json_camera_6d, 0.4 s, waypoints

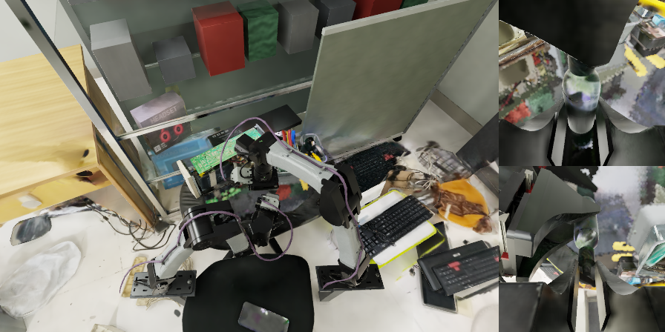R 81 80 936, 2 56 83, -8 -82 56, 17. L 83 123 1001, 26 -78 57, 97 21 -15, 29. Camera 929, -2 -57 -82
{"right": {"position": [0.081, 0.080, 0.936], "rotation": [-0.997, 0.076, -0.030, -0.080, -0.822, 0.563], "gripper": 0.017}, "left": {"position": [0.083, 0.123, 1.001], "rotation": [0.003, -0.588, -0.809, 0.965, 0.212, -0.151], "gripper": 0.029}}

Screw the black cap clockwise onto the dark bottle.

{"right": {"position": [0.082, 0.085, 0.943], "rotation": [-0.996, -0.062, 0.071, 0.092, -0.819, 0.567], "gripper": 0.003}, "left": {"position": [0.082, 0.123, 1.001], "rotation": [0.007, -0.595, -0.804, 0.969, 0.204, -0.142], "gripper": 0.019}}
